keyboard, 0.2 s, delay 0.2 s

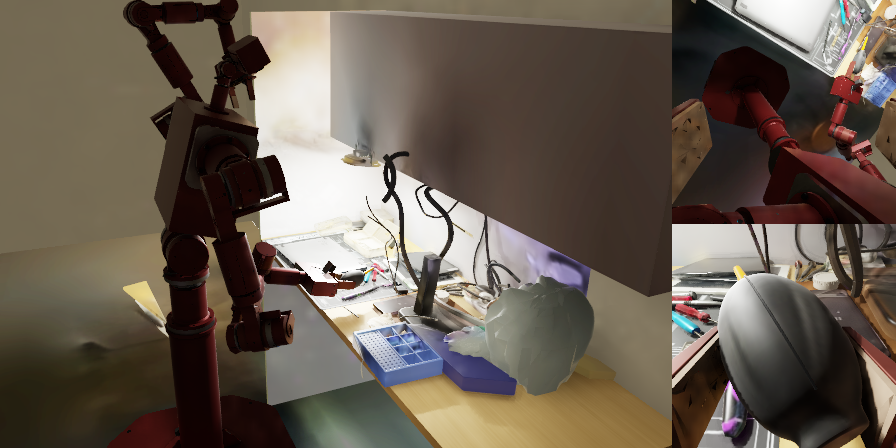R 31 780 1654, 88 27 40, 42 1 -91, 45. L -301 329 2071, 25 91 -33, 74 -40 -54, 74. Camera 858, 0 34 94, 100 0 0

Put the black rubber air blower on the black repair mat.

R> a3 f15 s14 q1 x11 L> a16 f15 w7 k14 q3
